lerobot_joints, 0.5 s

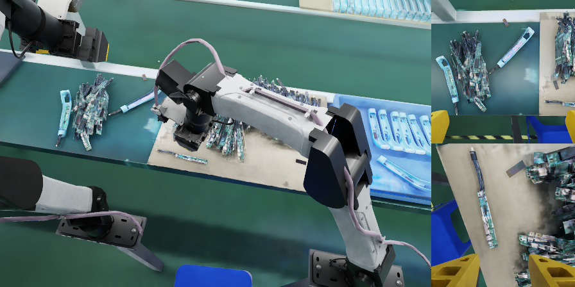R joints 62 127 116 -64 3 -14, 241 122 122, 17 21 -96, 96 -26 11, 38. L joints 14 76 99 -83 5 12, 275 363 329, 51 3 -86, 1 -100 -3, 94. Camera -122 -5 718, 50 10 -86, 18 -98 0
{"right_j1.pos": 61.8, "right_j2.pos": 127.0, "right_j3.pos": 116.3, "right_j4.pos": -63.9, "right_j5.pos": 3.3, "right_j6.pos": -14.3, "right_grip.pos": 41, "left_j1.pos": 13.7, "left_j2.pos": 76.1, "left_j3.pos": 98.6, "left_j4.pos": -82.7, "left_j5.pos": 5.4, "left_j6.pos": 12.1, "left_grip.pos": 100}

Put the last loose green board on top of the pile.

{"right_j1.pos": 64.4, "right_j2.pos": 134.8, "right_j3.pos": 119.4, "right_j4.pos": -59.4, "right_j5.pos": 3.1, "right_j6.pos": -19.2, "right_grip.pos": 42, "left_j1.pos": 13.7, "left_j2.pos": 76.1, "left_j3.pos": 98.6, "left_j4.pos": -82.7, "left_j5.pos": 5.4, "left_j6.pos": 12.1, "left_grip.pos": 100}
